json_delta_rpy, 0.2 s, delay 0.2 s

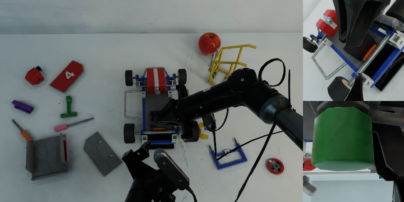R 388 -1 128, -2 80 -61, -100 -3 0, 10. L 290 8 131, 81 -24 -53, -54 -64 -54, 70. Camera 97 23 684, 53 0 -85, -1 -100 0

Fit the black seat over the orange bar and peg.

{"right": {"position": {"x": 0.3, "y": -0.3, "z": -0.7}, "grip": 0.25}}
